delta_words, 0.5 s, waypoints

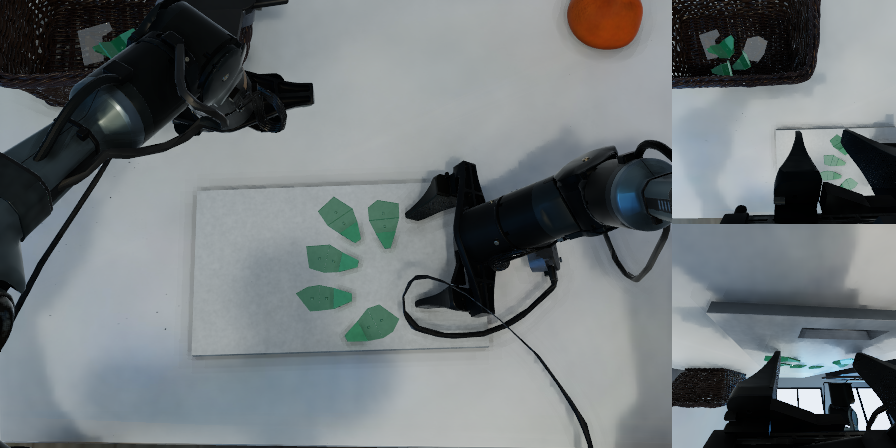R 68 825 245, -65 75 -4, 6 0 -100, 95. L -123 713 360, 1 97 24, 100 -2 4, 53. Camera 851, -3 95 32, 100 3 0

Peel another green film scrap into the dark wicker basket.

R right 15 down 24 near 8 tipnear 2 cw 1 tipright 5 close 1 L right 93 down 64 near 111 tipnear 13 cw 14 tipleft 6 close 1
